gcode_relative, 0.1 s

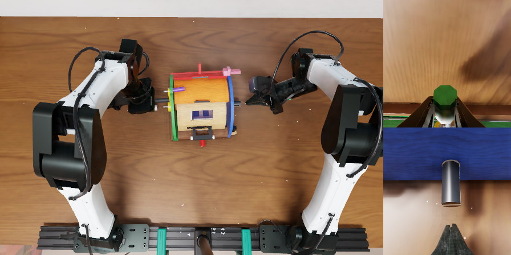R 400 -149 38, -5 76 -65, 100 6 -1, 0. L 382 164 45, 0 -24 -97, 100 6 -1, 16. Camera 63 34 786, 32 0 -95, 1 -100 0

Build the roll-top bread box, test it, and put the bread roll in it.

T2 G91 G1 X0.0 Y0.0 Z0.0 A0.0 B0.0 C0.0 S0.0
